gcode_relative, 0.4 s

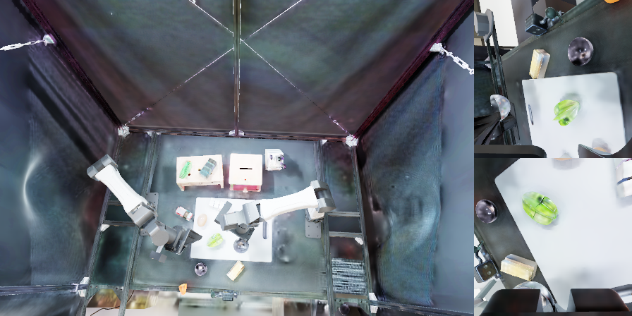R -130 -64 138, -19 21 -96, 84 -46 -27, 3. L -116 142 136, -30 -70 -64, 19 62 -76, 70. Camera -277 -31 1345, 39 1 -92, 2 -100 0

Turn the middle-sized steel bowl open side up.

T1 G91 G1 X-18.8 Y41.5 Z9.6 A0.9 B-0.7 C2.1 S0.0
T2 G91 G1 X2.8 Y15.8 Z-4.1 A3.1 B-5.3 C-5.2 S69.4
